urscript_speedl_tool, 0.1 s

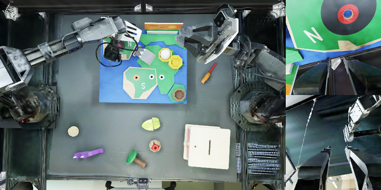R 86 483 175, -96 -16 23, -22 93 -28, 22. L -77 758 305, 11 94 32, -94 0 33, 20. Camera 861, -2 100 5, 100 2 0

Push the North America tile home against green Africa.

speedl(in_tool([0.000, 0.000, 0.000, 0.00, 0.00, 0.00]), a=5) # right
rq_move(162) # right
speedl(in_tool([0.010, 0.004, -0.006, 0.00, 0.00, 0.00]), a=5) # left
rq_move(172) # left
